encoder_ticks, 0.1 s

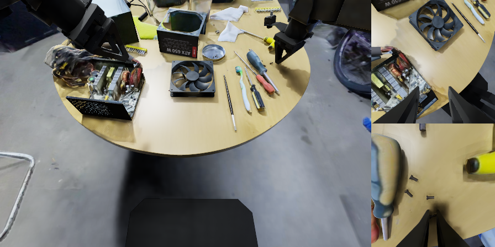R joints -83 34 105 -53 -92 16 72, 685 -292 28, -2 0 -100, 58 -81 -1, 10. L joints 76 -56 -73 114 97 13 -69, 522 169 178, 17 -45 -88, -68 -69 23, 39. Torso joints 120. Base. Camera 219 25 407, 50 0 -87, 0 -100 0
1101,2435,3239,1445,1001,2234,2869,10,2918,1412,1215,3342,3152,2199,1258,39,120,0,0,2048

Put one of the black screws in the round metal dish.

1071,2447,3225,1423,980,2213,2880,0,2918,1412,1215,3342,3152,2199,1258,40,120,0,0,2048
